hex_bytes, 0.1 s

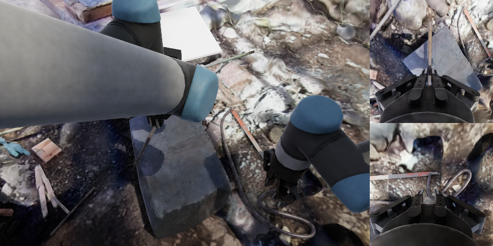R 219 635 392, -3 99 11, 32 11 -94, 28. L -69 500 495, 4 100 8, 94 -1 -33, 9. Camera 682, 0 72 70, 100 0 0

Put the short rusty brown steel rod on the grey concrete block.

7FF800833800800800AB48017FC82A800800800FFF
